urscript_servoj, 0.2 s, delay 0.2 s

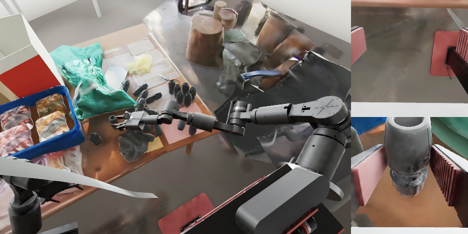R joints -44 100 75 -53 15 30 2, 657 182 87, 63 58 -52, 67 -74 -1, 45. L joints 51 73 -97 -114 -47 143 -49, 364 469 168, -1 -1 -100, 1 -100 1, 86. Camera 27 175 1036, 44 -27 -85, -50 -87 2
servoj([-0.7664, 1.7529, 1.3109, -0.9308, 0.2589, 0.5311, 0.0312]) # right
rq_move(122) # right
servoj([0.8987, 1.2696, -1.6870, -1.9889, -0.8229, 2.5007, -0.8606]) # left
rq_move(0) # left

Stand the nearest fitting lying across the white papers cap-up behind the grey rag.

servoj([-0.7510, 1.7362, 1.2742, -0.9239, 0.2646, 0.5292, 0.0693]) # right
rq_move(38) # right
